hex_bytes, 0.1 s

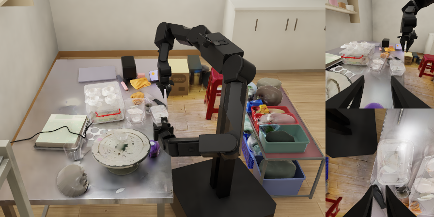R 16 1132 1789, 3 99 -15, -97 0 -25, 19. L -24 1067 1421, -34 -3 94, 94 0 34, 42. Camera 1278, 0 56 83, 100 0 0

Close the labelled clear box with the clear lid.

done
